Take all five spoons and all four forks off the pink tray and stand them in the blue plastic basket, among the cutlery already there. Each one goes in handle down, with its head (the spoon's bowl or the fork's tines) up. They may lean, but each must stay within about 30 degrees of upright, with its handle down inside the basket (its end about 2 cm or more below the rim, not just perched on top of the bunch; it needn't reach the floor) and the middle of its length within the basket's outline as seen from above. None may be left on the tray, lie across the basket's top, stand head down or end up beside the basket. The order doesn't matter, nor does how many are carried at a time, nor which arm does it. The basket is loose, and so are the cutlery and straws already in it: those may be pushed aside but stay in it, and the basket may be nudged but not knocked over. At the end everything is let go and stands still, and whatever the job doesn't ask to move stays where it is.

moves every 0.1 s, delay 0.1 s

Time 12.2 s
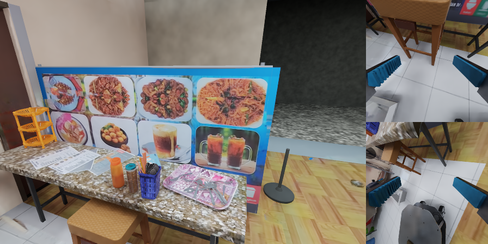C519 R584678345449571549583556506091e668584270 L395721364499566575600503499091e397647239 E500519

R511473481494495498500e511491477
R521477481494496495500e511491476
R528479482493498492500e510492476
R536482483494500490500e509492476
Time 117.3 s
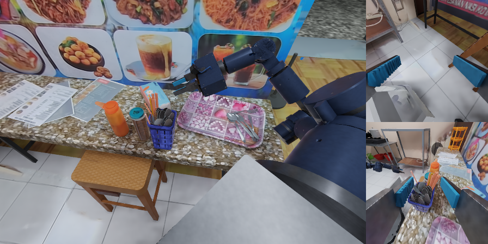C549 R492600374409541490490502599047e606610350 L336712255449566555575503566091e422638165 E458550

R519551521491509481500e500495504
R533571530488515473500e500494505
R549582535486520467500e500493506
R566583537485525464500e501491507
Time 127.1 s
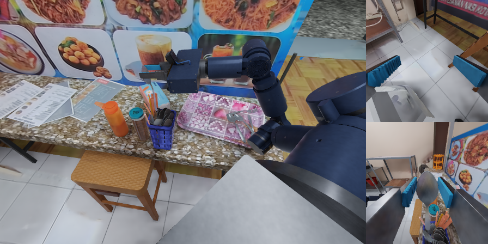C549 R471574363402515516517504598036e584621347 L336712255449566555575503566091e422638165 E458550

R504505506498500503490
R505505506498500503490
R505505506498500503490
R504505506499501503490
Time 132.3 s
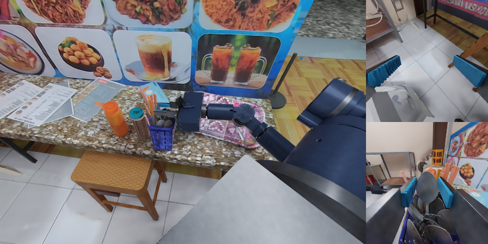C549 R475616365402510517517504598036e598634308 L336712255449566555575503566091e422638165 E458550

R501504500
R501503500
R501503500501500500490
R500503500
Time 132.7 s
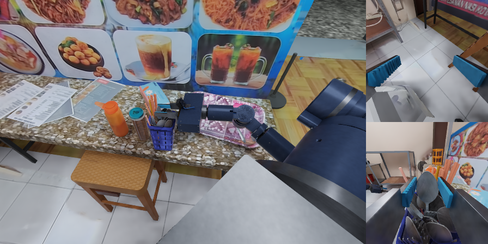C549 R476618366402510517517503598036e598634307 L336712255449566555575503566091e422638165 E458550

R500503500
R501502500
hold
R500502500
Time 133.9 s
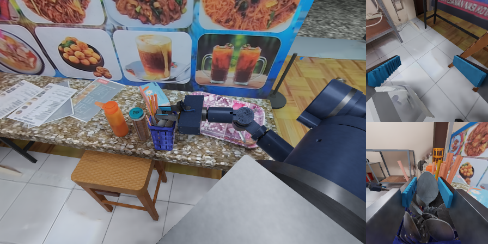C549 R476620365402511517517501599036e598634306 L336712255449566555575503566091e422638165 E458550

hold
hold
hold
R501500500501500500514
R500500500501500500511
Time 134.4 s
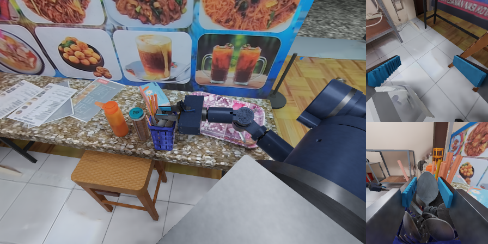C549 R476620365402511517517501599037e598634305 L336712255449566555575503566091e422638165 E458550

R500500500500500500508
hold
hold
hold
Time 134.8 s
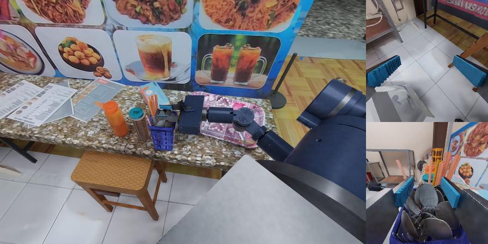C549 R476621366402510517518501598048e598634305 L336712255449566555575503566091e422638165 E458550

hold
R503496500
R506492499500500499500
R509488499
R512484499500500498500
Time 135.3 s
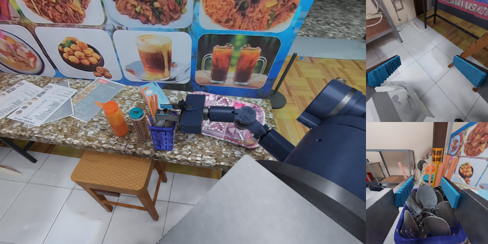C549 R478619365402511517517501598047e600633307 L336712255449566555575503566091e422638165 E458550

R518481503499500492500
R522478507499500487500
R522480510500500484500
R520484510500500484500
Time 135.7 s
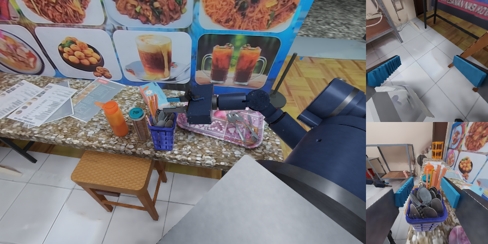C549 R485611367405525516518503598047e607627320 L336712255449566555575503566091e422638165 E458550

R519484511500500484500
R519484510499500484500
R517485509499500486500
R514487508499500488500
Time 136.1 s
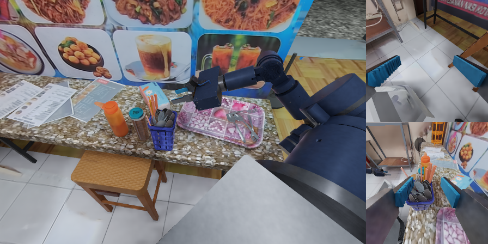C549 R493605370413546515518501598047e608616342 L336712255449566555575503566091e422638165 E458550

R510490506499500492500
R506493504500500495500
R503497502
R501498501
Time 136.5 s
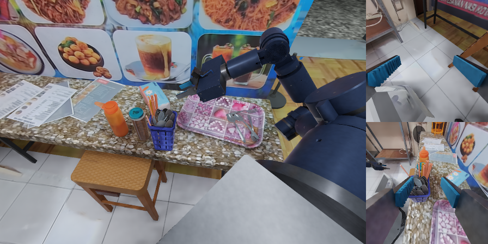C549 R497601372418556515518500598047e607608352 L336712255449566555575503566091e422638165 E458550

hold
hold
R503506503498501498500e501499500
R512523512492507493500e503499499
R525544522486515488500e507498497
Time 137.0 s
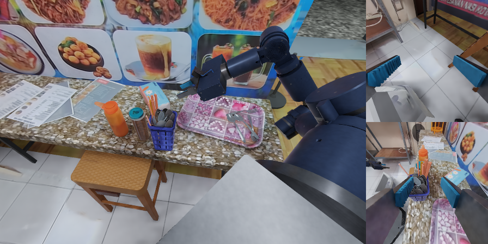C549 R498603374420559515520503598047e607607352 L336712255449566555575503566091e422638165 E458550

R540562528481521482500e511497496
R556574529477526478500e512495496
R569577525477530476500e514495495
R580574518477533474500e514494495
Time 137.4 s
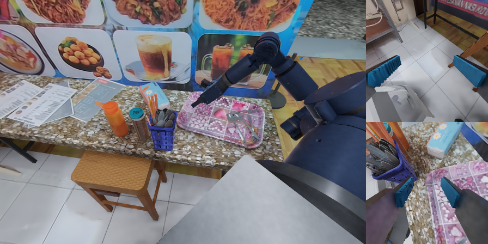C549 R517630385445582516555520581047e611605351 L336712255449566555575503566091e422638165 E458550

R586566510479533474500e513493496
R585554503483531475500e512494496
R576540497487528478500e510494497
R559526495491521483500e507495498
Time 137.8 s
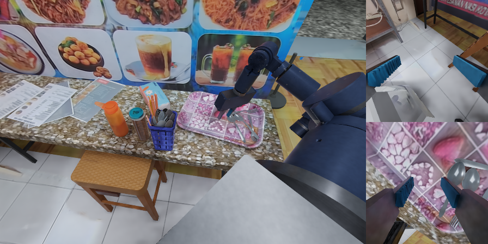C549 R551657389485599507591511539047e616603349 L336712255449566555575503566091e422638165 E458550

R536514496495512489500e504497499
R513505498498504496500e501499500
R502501500
hold
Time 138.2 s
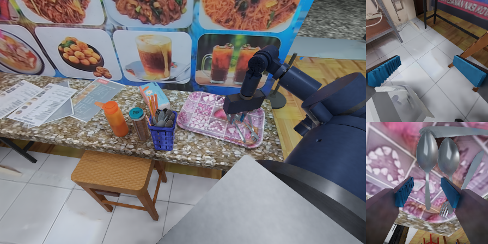C549 R564662388499600501597501524047e618602348 L336712255449566555575503566091e422638165 E458550

hold
hold
R500502500500500500470
R499504500500500500470
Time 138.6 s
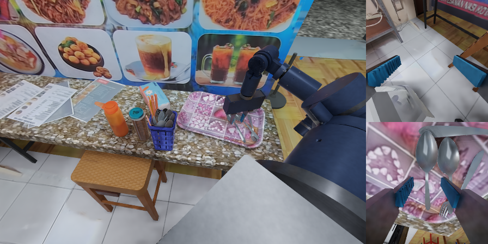C549 R564662388499600501597501524039e618602348 L336712255449566555575503566091e422638165 E458550

R500504500500499500487
R500503501
R499503501
R499503500
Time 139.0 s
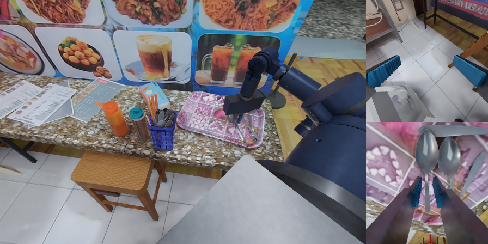C549 R564664388499600501597501525019e618602348 L336712255449566555575503566091e422638165 E458550

R500503500
R500502500
R500502500
R500502500
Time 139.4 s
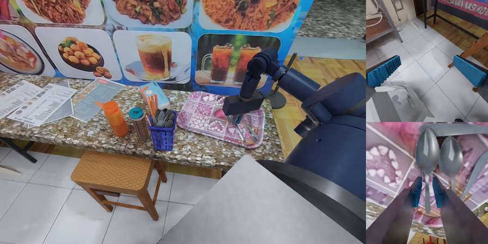C549 R564665388499600501597501525019e618603348 L336712255449566555575503566091e422638165 E458550

R500502500
R500502500
R499503500
R500503500
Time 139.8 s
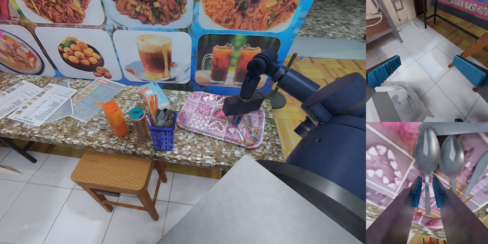C549 R564666389499600501597501525019e618603348 L336712255449566555575503566091e422638165 E458550

R500502500
R500502500
R500502500
hold
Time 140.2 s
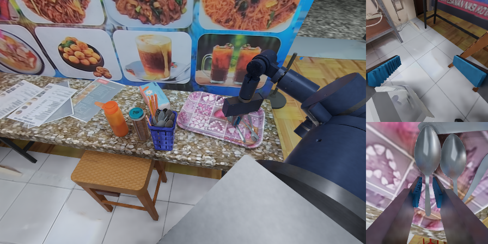C549 R564667389499600501597501525019e618603347 L336712255449566555575503566091e422638165 E458550

hold
hold
hold
R500501500500499499487
R500501500500498499487
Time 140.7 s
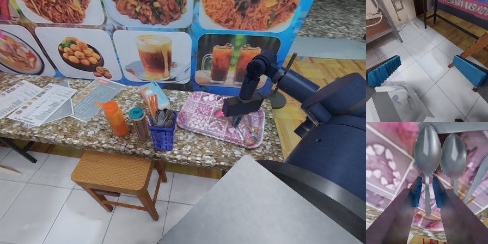C549 R564667388499600501597500525015e618603347 L336712255449566555575503566091e422638165 E458550

R499499500500497500495
R498499499500497500495
R497499499500497500495
R497499499500497500490
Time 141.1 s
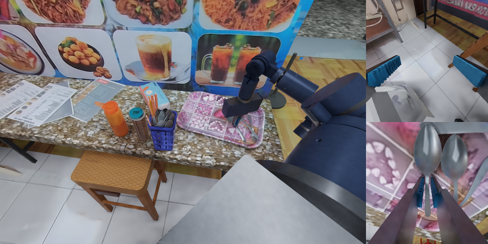C549 R564667388500600501596500529012e617603348 L336712255449566555575503566091e422638165 E458550

hold
R498500499500498500490
R498500499
R498500499500498500490
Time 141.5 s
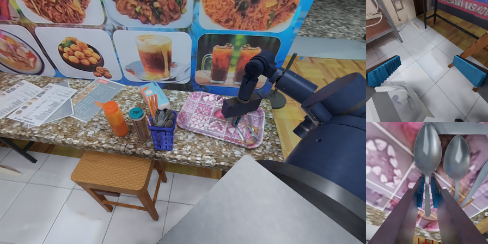C549 R563667388500600501595499532012e617603348 L336712255449566555575503566091e422638165 E458550

R498500499499497500490
R498500499500497500490
hold
R498500500500498500490
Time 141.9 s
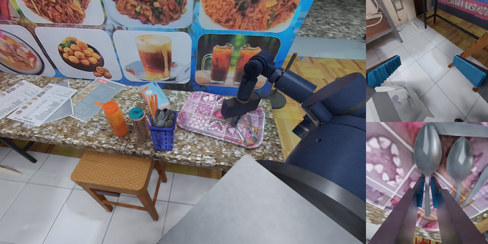C549 R562667388500600501594500535012e616604348 L336712255449566555575503566091e422638165 E458550

R498500500
R498500499500498500490
R498501499500497500490
R498501499
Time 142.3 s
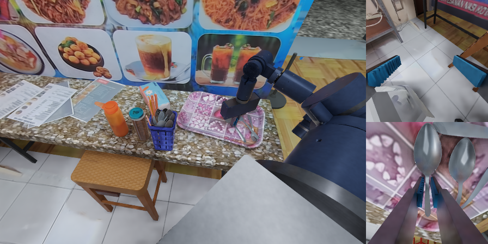C549 R561667387500600501592499538012e616604349 L336712255449566555575503566091e422638165 E458550

hold
hold
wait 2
R500498500500500500514
R500496501500500500505
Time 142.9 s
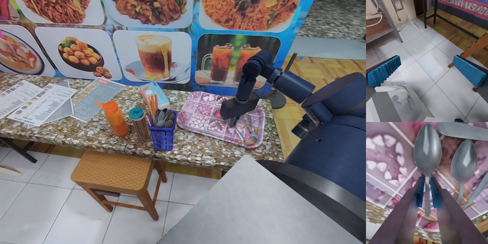C549 R561667387500600501592500539015e615604349 L336712255449566555575503566091e422638165 E458550

R497492508
R494490514
R493489516
R493489517
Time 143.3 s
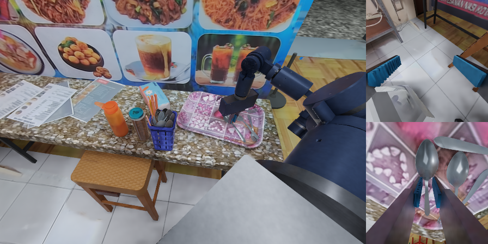C549 R559664391500600501592499539017e613603352 L336712255449566555575503566091e422638165 E458550

R493489516
R493490514
R495492511
R496494510
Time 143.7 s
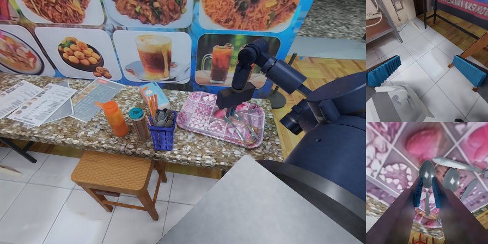C549 R557660397500600501592500539017e608601356 L336712255449566555575503566091e422638165 E458550

R498497505
R499498501
hold
hold
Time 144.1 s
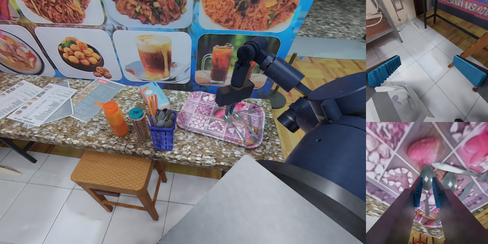C549 R556659399500600501592500539017e607601357 L336712255449566555575503566091e422638165 E458550

hold
R500501501500500500533
R500502500500500500533
R500502500500500501516
R500503500
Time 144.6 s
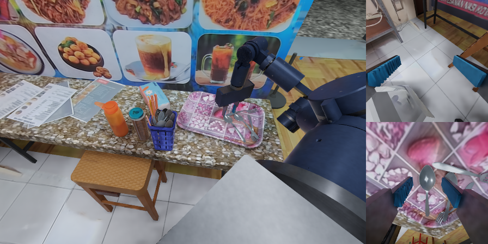C549 R556659399500600501592500539050e607601357 L336712255449566555575503566091e422638165 E458550

R500502500
R500502500
R500502501
R500503500
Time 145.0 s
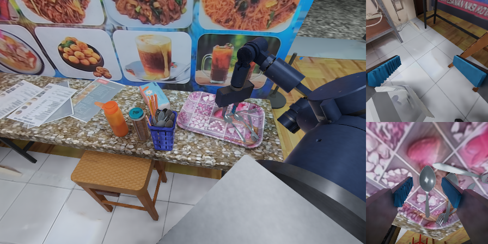C549 R556660399499600501592500539050e607601357 L336712255449566555575503566091e422638165 E458550

R500503500
R500502500
R500502500
R500502501
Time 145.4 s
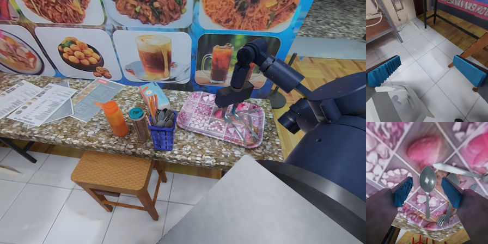C549 R555661399499600501592501540050e607601356 L336712255449566555575503566091e422638165 E458550

R500502501
R501502500
R501503500
R500503500
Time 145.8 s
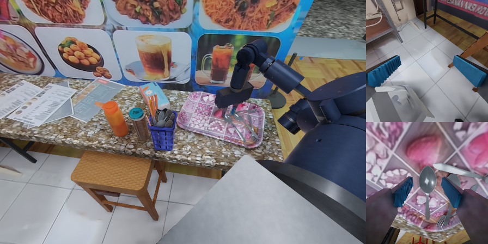C549 R556662399499600501592501540050e607602356 L336712255449566555575503566091e422638165 E458550

R500502500
R500502500
R500502500
R500502500
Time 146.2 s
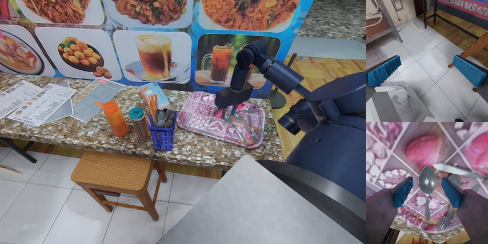C549 R556663399499600501592501540050e607602356 L336712255449566555575503566091e422638165 E458550

R500503500
R500503501
R500502501
R500502500
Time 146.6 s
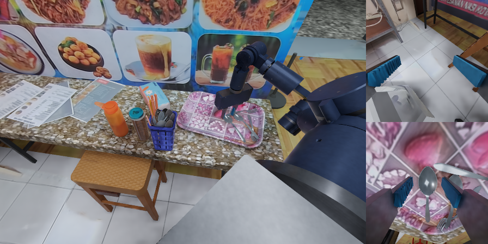C549 R555664399499600501592501539050e607602356 L336712255449566555575503566091e422638165 E458550

R500503500
R500502500
R500502500
R500502500
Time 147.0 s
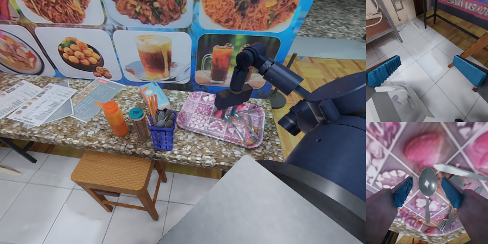C549 R555664399499600501592501539050e607603355 L336712255449566555575503566091e422638165 E458550

R500502500
R500503500
R501503500
R501502501
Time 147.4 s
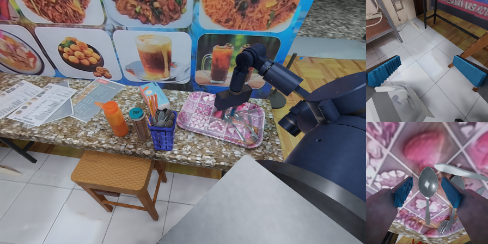C549 R555665399499600501592501539050e607603355 L336712255449566555575503566091e422638165 E458550

R500502501
R500502500
R500502500
R500502500
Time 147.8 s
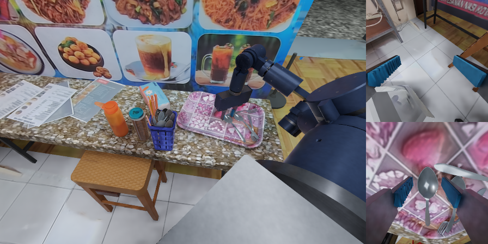C549 R556666399499600501592501539050e607603355 L336712255449566555575503566091e422638165 E458550

R500502500
R500503500
R500503500
hold
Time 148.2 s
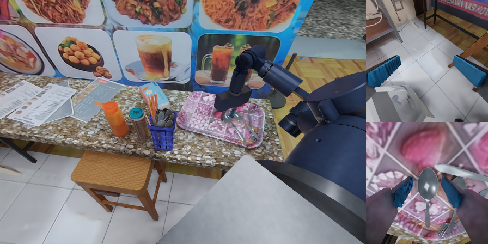C549 R555667399499600501592501539050e607603355 L336712255449566555575503566091e422638165 E458550

R500502501
R500502501
R500502500
R501502500
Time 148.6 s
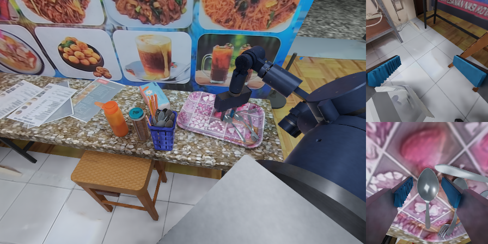C549 R555668399499600501592501539050e607604355 L336712255449566555575503566091e422638165 E458550

R500503500
R500503500
R500502500
R500502500
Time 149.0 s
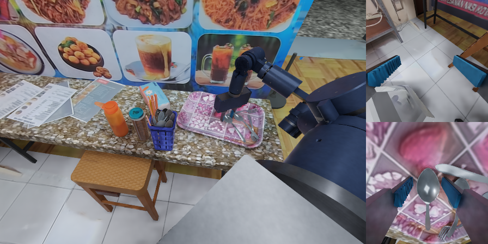C549 R555669399499600501592501539050e607604354 L336712255449566555575503566091e422638165 E458550

R500502500
R500500500
hold
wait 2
R500500500500500500460
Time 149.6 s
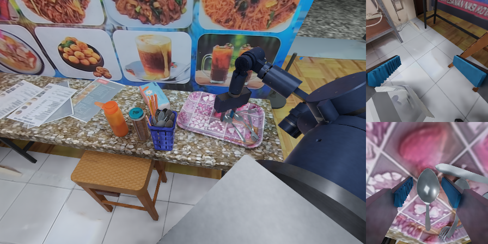C549 R555669399499600501592501539050e607604354 L336712255449566555575503566091e422638165 E458550

R500500500500500500460
R500500500500500500463
R500500500500500500464
R500500500500500500464
